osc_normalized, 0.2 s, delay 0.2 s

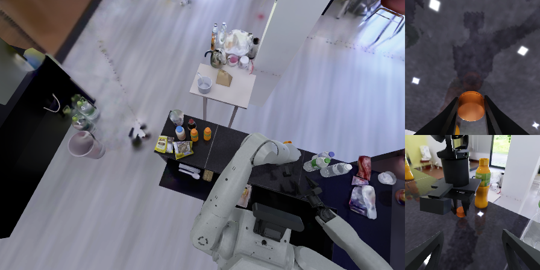R 401 -252 116, 75 64 -17, 65 -76 0, 72. L 492 -129 34, 0 -1 -100, -42 91 -1, 31. Camera 117 264 1340, 29 9 -95, 30 -95 0

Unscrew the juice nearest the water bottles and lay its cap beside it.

[0.000, 0.000, 0.000, 0.000, 0.000, 0.000, -0.61, -0.002, -0.001, -0.037, 0.000, 0.000, 0.000, 1.00]
